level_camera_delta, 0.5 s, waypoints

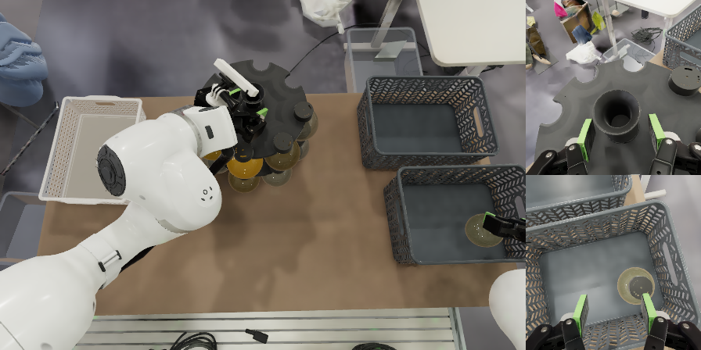R 498 681 130, 8 88 46, 98 0 -18, 65. L -29 615 367, 52 57 64, 77 2 -64, 64. Camera 862, 0 95 32, 100 0 0

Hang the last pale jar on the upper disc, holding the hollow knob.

R538520477500517501500 L500500500500500500501
